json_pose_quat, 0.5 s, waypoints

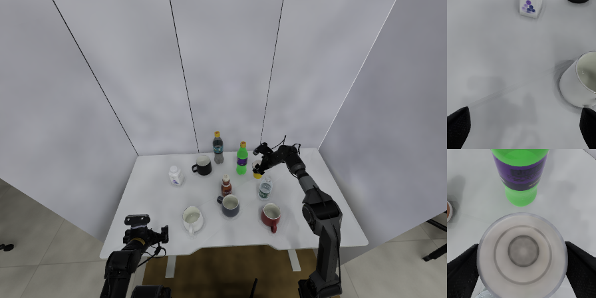R 494 -163 155, 36 36 -86, 70 -72 -1, 73. L 194 308 178, 66 1 -75, 2 -100 0, 99. Camera -77 25 891, 69 -1 -72, -4 -100 -3
{"right": {"position": [0.494, -0.163, 0.155], "rotation": [0.104, -0.894, -0.362, -0.244], "gripper": 0.073}, "left": {"position": [0.194, 0.308, 0.178], "rotation": [0.005, -0.935, -0.007, -0.356], "gripper": 0.099}}

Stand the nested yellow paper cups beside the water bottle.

{"right": {"position": [0.520, -0.247, 0.152], "rotation": [0.083, -0.926, -0.271, -0.250], "gripper": 0.072}, "left": {"gripper": 0.100}}
